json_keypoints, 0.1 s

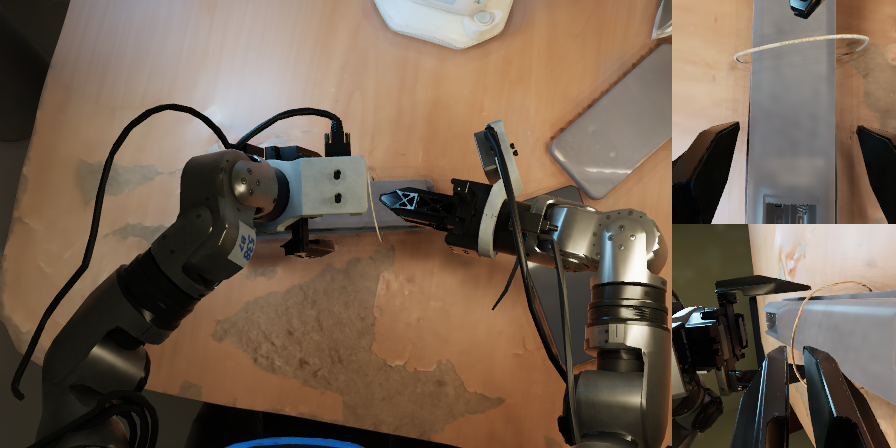R 274 -70 63, 26 90 -35, -13 -33 -94, 9. L 272 -9 32, 0 -52 -85, -100 -3 1, 67. Camera 150 0 861, 13 -2 -99, -1 -100 2
{"right": {"points": [242.3, -177.8, 105.5, 275.5, -65.1, 77.0, 271.7, -74.6, 49.8]}, "left": {"points": [271.3, 54.0, 133.8, 228.4, -10.2, 32.3, 315.0, -7.8, 31.1]}}

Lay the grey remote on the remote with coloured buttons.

{"right": {"points": [241.8, -189.9, 122.2, 275.5, -76.9, 95.4, 271.7, -85.9, 68.3]}, "left": {"points": [271.4, 57.8, 157.9, 228.4, -6.9, 56.3, 316.5, -4.1, 55.5]}}
